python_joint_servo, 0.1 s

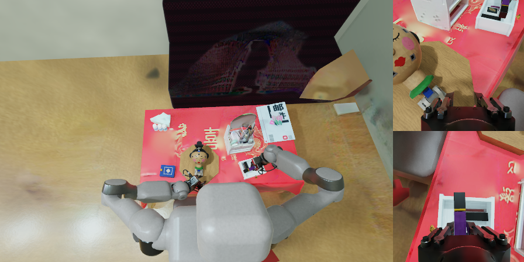R joints 6 27 -82 84 4 1 -45, 364 -344 85, -5 17 -98, 95 32 0, 22. L joints 18 -47 76 -108 -60 19 -27, 304 -4 87, 35 -49 -80, -82 -58 -1, 36. Camera 37 33 1491, 41 0 -91, -3 -100 -2
right.servo_j([0.099, 0.475, -1.424, 1.467, 0.061, 0.017, -0.788])
right.gripper.move(0.022)
left.servo_j([0.311, -0.816, 1.325, -1.883, -1.042, 0.324, -0.478])
left.gripper.move(0.036)

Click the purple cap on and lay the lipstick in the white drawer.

right.servo_j([0.101, 0.457, -1.424, 1.440, 0.065, 0.036, -0.791])
right.gripper.move(0.008)
